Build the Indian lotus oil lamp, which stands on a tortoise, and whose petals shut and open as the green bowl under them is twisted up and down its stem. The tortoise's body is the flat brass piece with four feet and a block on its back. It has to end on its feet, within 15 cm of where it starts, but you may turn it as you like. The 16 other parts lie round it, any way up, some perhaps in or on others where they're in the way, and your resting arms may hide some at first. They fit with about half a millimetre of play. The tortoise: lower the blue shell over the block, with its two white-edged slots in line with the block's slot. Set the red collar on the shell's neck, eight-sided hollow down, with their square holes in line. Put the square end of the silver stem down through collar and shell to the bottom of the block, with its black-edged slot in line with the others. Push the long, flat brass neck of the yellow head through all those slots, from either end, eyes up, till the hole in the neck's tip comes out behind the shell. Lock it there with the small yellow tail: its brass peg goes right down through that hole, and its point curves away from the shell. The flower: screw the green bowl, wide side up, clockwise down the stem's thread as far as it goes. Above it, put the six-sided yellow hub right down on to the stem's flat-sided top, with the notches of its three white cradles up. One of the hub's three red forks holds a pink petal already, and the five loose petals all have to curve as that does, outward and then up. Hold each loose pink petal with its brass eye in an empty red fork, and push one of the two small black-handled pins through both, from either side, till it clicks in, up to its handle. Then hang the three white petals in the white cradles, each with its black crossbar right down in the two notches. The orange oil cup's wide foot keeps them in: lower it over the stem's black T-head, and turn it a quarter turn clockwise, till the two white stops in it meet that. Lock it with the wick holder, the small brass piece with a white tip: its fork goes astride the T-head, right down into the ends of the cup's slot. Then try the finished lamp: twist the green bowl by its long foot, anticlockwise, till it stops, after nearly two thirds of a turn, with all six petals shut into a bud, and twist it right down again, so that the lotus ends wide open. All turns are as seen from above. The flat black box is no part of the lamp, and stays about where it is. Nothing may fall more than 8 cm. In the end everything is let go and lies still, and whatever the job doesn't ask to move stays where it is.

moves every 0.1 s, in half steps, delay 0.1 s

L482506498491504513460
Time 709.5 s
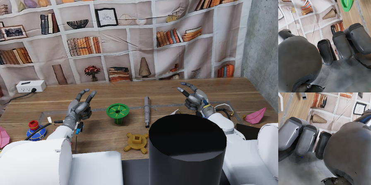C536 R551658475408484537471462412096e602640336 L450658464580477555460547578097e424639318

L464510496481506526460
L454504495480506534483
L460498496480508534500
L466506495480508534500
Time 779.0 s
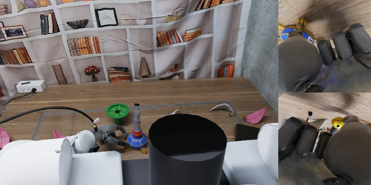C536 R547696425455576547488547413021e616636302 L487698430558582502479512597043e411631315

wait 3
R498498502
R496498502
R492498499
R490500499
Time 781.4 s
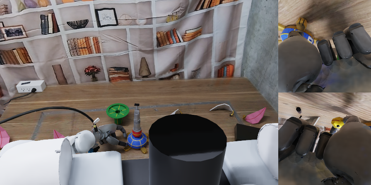C536 R538696426455576547488547413021e611639303 L487698430558582502479512597044e411631315

R486500501
R486500501
R486500501
R486502501
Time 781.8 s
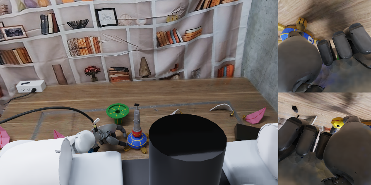C536 R536696427455576547488547413021e610640304 L487698430558582502479512597044e411631315

R486502501
R486502503
R486502503
R488502501
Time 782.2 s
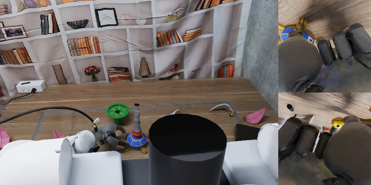C536 R533696427455576547488547413021e608641304 L487698430558582502479512597044e411631315

R488502501
R486502501
R484502500
R484502498
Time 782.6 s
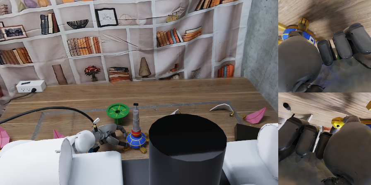C536 R531696427455576548487547413021e607642305 L486698430558582502479512597044e411631315

R482502498
R482502498
R480502498
R500500500500500500490
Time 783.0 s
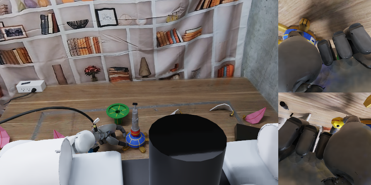C536 R529696428456576548487548413021e605642305 L486698430557582502479512597044e411631315

R500500500
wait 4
R494500499
R488500501
R488500501
R486500501
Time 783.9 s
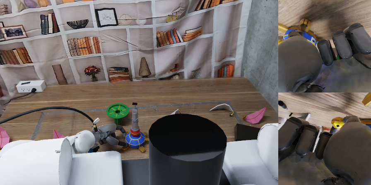C536 R528696429456576548487548413021e604643306 L486698430557582502479512597044e411631315

R482500498
R484500498
R488500499
R492500497
